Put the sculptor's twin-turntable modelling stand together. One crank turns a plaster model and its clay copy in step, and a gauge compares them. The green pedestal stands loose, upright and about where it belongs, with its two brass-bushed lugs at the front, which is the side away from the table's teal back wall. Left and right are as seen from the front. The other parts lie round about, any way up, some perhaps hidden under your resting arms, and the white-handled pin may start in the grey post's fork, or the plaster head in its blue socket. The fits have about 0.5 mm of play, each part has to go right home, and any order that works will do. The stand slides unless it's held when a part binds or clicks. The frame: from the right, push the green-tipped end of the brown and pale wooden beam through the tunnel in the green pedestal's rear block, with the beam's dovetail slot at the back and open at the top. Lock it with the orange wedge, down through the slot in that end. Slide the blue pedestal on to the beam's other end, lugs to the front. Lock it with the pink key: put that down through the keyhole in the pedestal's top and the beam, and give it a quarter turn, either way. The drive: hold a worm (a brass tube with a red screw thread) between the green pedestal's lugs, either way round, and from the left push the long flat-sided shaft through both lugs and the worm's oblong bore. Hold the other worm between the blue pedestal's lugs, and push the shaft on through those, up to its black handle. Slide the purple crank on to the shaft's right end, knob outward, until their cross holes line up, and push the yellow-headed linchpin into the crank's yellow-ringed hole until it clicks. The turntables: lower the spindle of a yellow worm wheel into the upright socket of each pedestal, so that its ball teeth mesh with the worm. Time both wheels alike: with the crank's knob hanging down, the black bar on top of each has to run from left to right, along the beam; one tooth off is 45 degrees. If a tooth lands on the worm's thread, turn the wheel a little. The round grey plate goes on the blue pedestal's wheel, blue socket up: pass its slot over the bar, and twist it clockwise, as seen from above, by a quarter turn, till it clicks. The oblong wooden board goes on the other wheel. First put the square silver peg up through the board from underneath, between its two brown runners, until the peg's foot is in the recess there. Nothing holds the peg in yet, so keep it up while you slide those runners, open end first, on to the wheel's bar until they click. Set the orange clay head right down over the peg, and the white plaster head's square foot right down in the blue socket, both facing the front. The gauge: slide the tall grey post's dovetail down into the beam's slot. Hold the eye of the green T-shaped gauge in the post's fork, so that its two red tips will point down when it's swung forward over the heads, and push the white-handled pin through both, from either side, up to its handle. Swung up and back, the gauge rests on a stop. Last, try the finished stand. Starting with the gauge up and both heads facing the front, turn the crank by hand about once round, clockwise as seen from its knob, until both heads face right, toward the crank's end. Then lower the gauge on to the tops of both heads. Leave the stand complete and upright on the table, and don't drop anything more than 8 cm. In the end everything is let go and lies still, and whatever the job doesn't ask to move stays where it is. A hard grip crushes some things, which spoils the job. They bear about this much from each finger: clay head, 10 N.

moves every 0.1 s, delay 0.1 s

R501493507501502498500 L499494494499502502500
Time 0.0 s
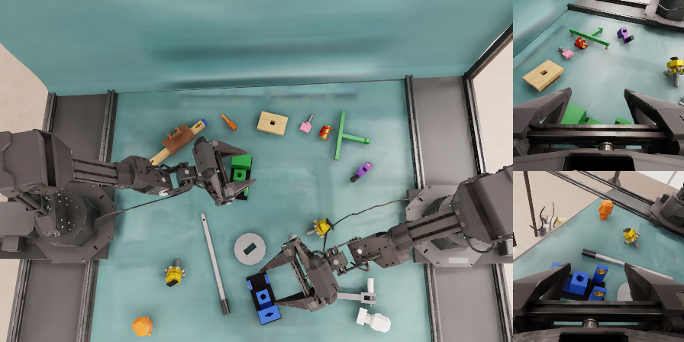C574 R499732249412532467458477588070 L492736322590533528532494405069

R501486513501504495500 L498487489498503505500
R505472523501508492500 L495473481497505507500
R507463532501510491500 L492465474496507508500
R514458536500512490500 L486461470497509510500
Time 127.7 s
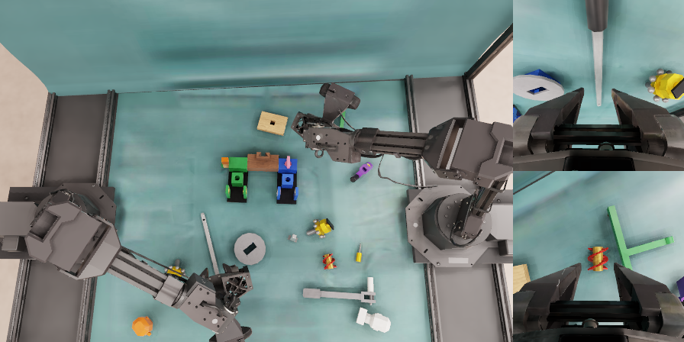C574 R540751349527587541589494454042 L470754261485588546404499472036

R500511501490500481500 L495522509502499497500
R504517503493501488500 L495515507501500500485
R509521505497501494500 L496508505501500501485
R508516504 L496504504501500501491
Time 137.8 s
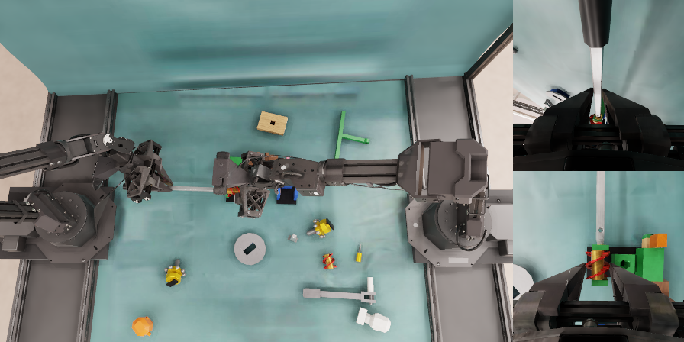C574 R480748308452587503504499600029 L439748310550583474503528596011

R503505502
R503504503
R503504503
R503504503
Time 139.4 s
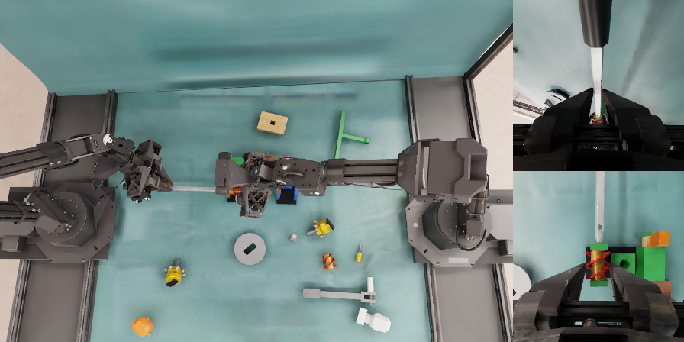C574 R481749308451587503503499600029 L439748310550583474503528596011

L504500499
L506500499500499500490
L506500500
L504500500
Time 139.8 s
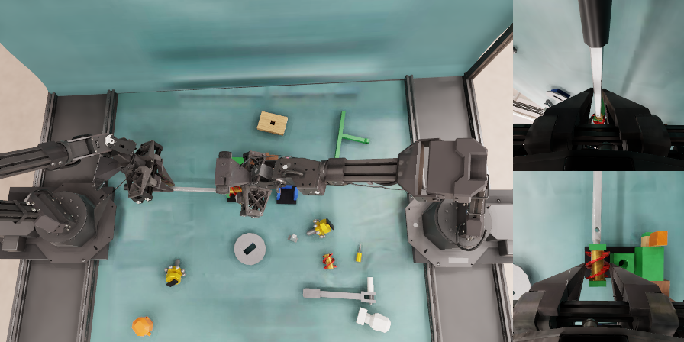C574 R481749309451587503504499600029 L440748310550583474504528596011

L503499500
hold
hold
hold
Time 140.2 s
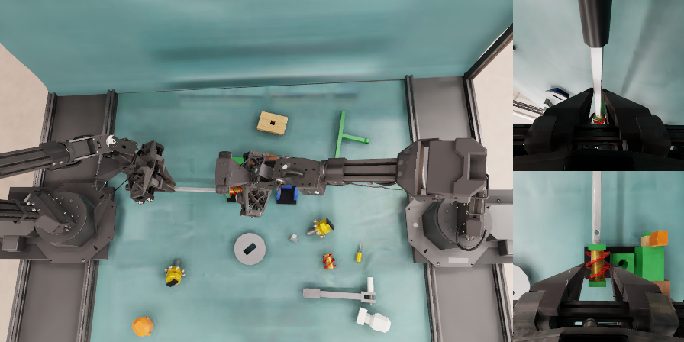C574 R481750309451587503504499600029 L441748310550583474503528596011

hold
hold
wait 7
L503500500499500499490
L505499499
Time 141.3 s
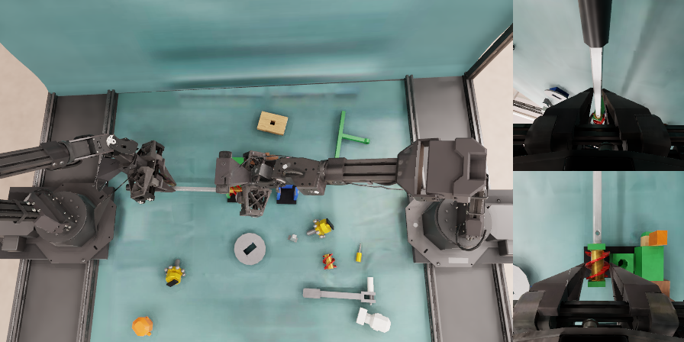C574 R481750309451587503504499600029 L441748310550583474502528596011

R499499499 L507499499495499499490
R498499499501499501490 L508500500493500500490
R498499499 L506500500500500500490
L505498501508500499490
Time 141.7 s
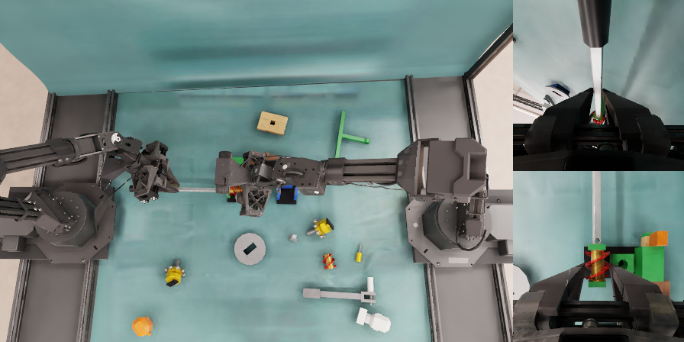C574 R481750309451587503504499600029 L444748310550581471502533594011

L505499500506500499490
L506498499500499499490
L502499499
hold
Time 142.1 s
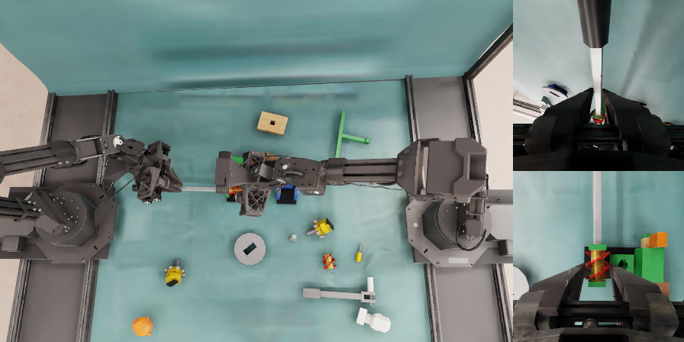C574 R481750309451587503504499600029 L445748310551582475502528596011

hold
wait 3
L502500501500501500490
L506500503500502500490
L505499502
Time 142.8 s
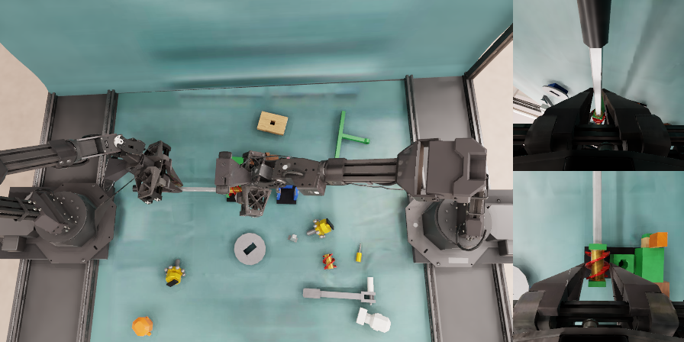C574 R481750309451587503503498600029 L446748310550582473502530595011

L504499502
R499499500500500500516 L504498502
R499499500500500500516 L504498502
R499499500500500500512 L504498502
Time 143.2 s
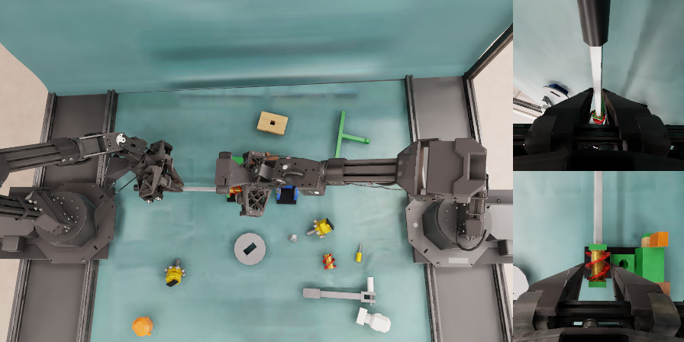C574 R481750308451587503503498600037 L446748310550582472503530595011

L502499500
R499499502
R499499502
R500500502
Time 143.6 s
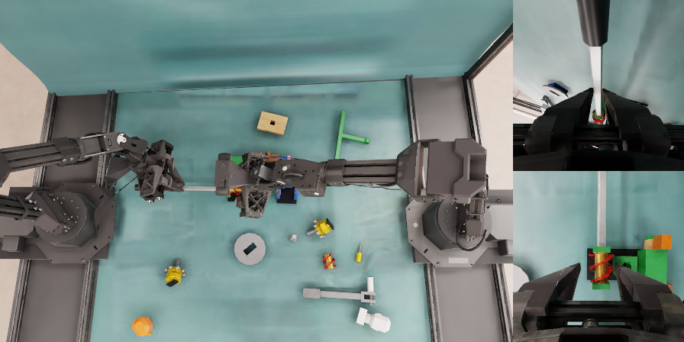C574 R480750308451587503503498600044 L447748310550582473503530595011

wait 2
R506498501
R511496501499501500500
R511497501
R513495501
R513494501499501500500
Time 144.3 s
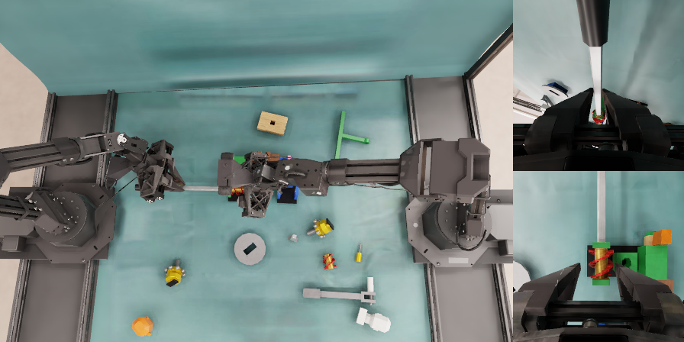C574 R482750308451587503503499600044 L447748310550582473503530595011

R513494501
R509494499
R506494497499500501487
R503495497499500501487
